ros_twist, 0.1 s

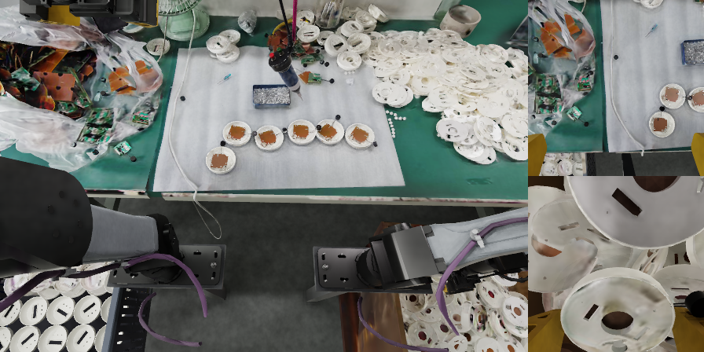R 35 -438 21, 0 1 -100, -99 -17 0, 65. L 279 228 523, 48 -2 -88, -2 -100 1, 93. Camera -85 9 768, 45 1 -89, 2 -100 0

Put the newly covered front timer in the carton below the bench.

right_twist: {linear: {x: 0.005, y: -0.001, z: 0.002}, angular: {x: 0.00, y: -0.03, z: 0.01}}
right_gripper: {position: 0.053}
left_twist: {linear: {x: 0.000, y: 0.000, z: 0.000}, angular: {x: 0.00, y: 0.00, z: 0.00}}
left_gripper: {position: 0.093}
